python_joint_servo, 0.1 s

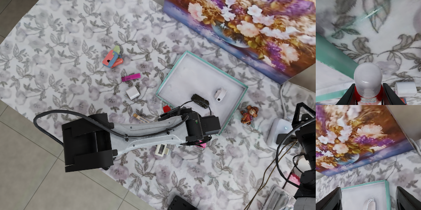R joints -20 88 66 -11 -39 24, 443 -278 250, 83 37 -42, 1 -76 -65, 58. L joints -48 109 76 -63 -25 73, 267 42 71, 25 36 -90, -84 54 -2, 28. Camera 161 21 769, 16 11 -98, 53 -85 -1
right.servo_j([-0.347, 1.530, 1.150, -0.185, -0.684, 0.416])
right.gripper.move(0.058)
left.servo_j([-0.829, 1.904, 1.320, -1.095, -0.436, 1.280])
left.gripper.move(0.028)

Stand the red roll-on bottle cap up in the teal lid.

left.servo_j([-0.709, 1.852, 1.399, -1.097, -0.244, 1.370])
left.gripper.move(0.000)
